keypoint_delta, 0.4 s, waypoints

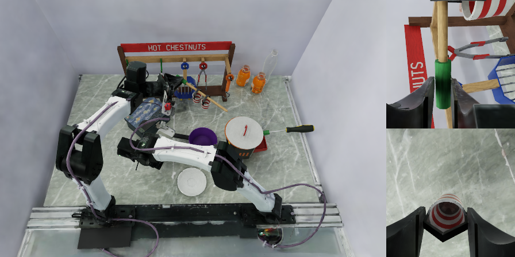R -130 865 385, 7 84 54, 90 18 -40, 40. L -30 674 620, 92 24 31, -19 96 -20, 15. Camera 953, 3 85 52, 100 -3 0

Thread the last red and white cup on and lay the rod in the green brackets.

R543500494506512480485501500 L500500500503485503497515497
